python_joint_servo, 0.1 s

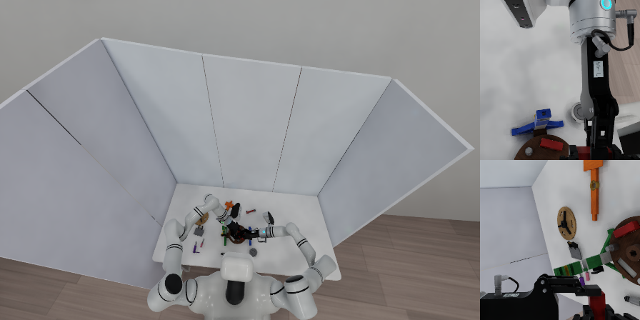R joints 23 92 -114 -78 -68 -61 -164, 299 -13 184, 5 89 -45, -25 -43 -87, 19. L joints -66 -98 111 60 93 89 -127, 306 -4 189, -25 -43 -87, -97 17 19, 44. Camera -51 -41 1334, 63 2 -77, 2 -100 -2
right.servo_j([0.401, 1.603, -1.994, -1.368, -1.185, -1.062, -2.870])
right.gripper.move(0.019)
left.servo_j([-1.160, -1.718, 1.936, 1.048, 1.623, 1.556, -2.222])
left.gripper.move(0.044)

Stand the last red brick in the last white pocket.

right.gripper.move(0.032)
left.servo_j([-1.159, -1.719, 1.937, 1.046, 1.624, 1.554, -2.220])
left.gripper.move(0.000)
